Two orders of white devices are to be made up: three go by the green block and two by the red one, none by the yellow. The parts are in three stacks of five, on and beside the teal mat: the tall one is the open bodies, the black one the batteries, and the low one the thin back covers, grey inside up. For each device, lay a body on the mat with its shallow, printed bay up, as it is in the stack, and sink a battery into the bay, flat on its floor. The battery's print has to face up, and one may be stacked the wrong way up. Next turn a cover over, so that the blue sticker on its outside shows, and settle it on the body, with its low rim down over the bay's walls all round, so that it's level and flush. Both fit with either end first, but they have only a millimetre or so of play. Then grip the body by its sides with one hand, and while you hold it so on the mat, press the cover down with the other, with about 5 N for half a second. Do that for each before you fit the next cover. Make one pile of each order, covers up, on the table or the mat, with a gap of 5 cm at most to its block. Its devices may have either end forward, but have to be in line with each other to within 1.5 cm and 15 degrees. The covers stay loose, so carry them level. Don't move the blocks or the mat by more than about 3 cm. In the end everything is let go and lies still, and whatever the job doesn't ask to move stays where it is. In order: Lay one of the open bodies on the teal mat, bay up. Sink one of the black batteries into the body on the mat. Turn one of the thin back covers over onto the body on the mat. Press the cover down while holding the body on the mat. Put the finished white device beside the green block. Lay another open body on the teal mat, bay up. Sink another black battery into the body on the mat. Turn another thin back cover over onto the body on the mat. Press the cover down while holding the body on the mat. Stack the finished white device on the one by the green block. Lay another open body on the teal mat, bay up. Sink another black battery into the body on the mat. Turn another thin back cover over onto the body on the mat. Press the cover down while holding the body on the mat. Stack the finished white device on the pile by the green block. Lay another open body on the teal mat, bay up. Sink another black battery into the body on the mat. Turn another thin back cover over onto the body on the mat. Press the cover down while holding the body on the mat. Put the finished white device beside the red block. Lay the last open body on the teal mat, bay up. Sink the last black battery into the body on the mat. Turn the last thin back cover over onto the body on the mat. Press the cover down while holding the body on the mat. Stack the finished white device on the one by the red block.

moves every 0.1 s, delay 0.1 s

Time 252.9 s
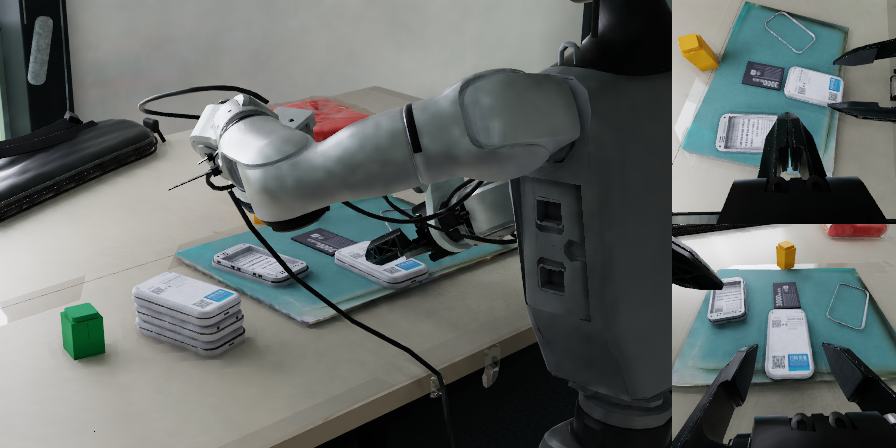C521 R513630560446555564576500564072e577619539 L491622559545570556582493443000e486584494

hold
R501507498503500501500
R501507498503500501500e507501500 Le500500500
R503512498504501503500
R503508499502501502500e508500503 Le500500500
R503513499
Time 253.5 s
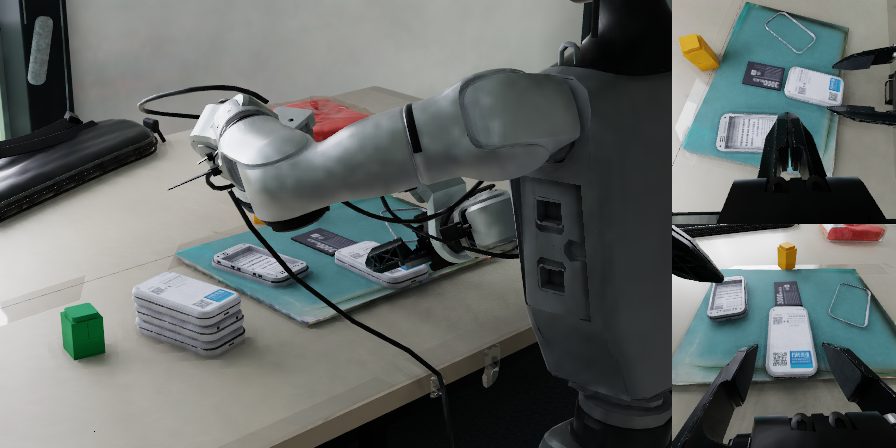C521 R513632559445552566576500564072e579619539 L491622559545570556582493443000e486584494

R501509499e504500503 Le500500500
R501514500501500500500
R502512501
R502509502
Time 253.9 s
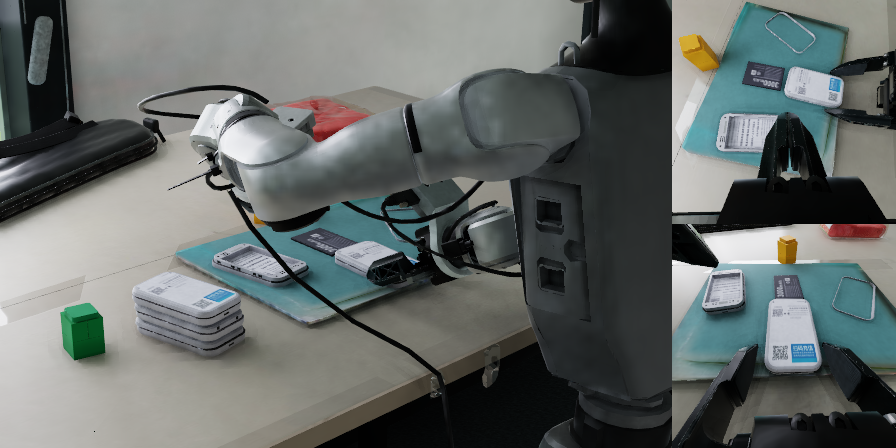C521 R513635559444551566576499565072e580619540 L491622559545570556582493443000e486584494

R502505501
R502503501
R502503501500501500491 L506504503
R502503501500501500491 L513508507
